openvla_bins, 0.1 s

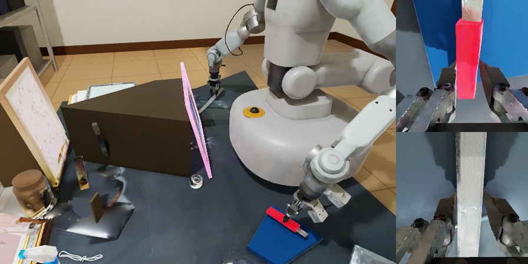R 112 -253 1874, 3 80 59, 91 23 -35, 30. L 307 301 930, -18 71 68, -74 36 -57, 25. Camera 818, 0 -84 -54

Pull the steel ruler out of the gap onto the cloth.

129 127 130 128 130 129 0 128 129 129 128 127 128 0
